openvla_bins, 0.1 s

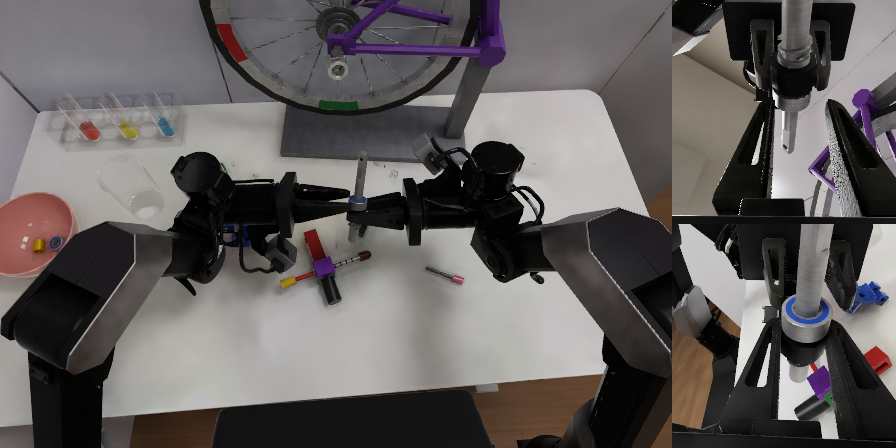R 33 -17 588, -100 4 6, 3 -52 86, 26. L 6 -32 584, 100 -4 -4, 2 -51 86, 34. Camera 696, 0 -42 -91

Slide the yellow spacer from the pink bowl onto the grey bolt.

128 128 128 128 128 128 0 116 116 128 108 121 113 87
